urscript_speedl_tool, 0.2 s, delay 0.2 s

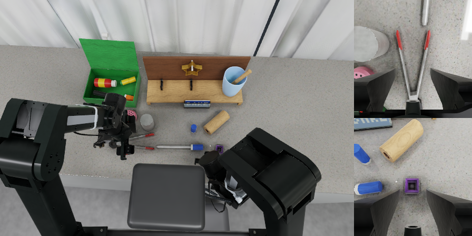R 140 778 179, 11 77 63, 99 -1 -16, 44. L -167 779 229, 22 98 1, 4 0 -100, 60. Camera 814, -1 93 37, 100 2 0

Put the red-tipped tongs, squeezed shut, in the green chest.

speedl(in_tool([0.002, 0.001, 0.037, 0.00, 0.00, 0.00]), a=5) # right
rq_move(121) # right
speedl(in_tool([-0.003, 0.004, 0.034, 0.00, 0.00, 0.00]), a=5) # left
rq_move(71) # left
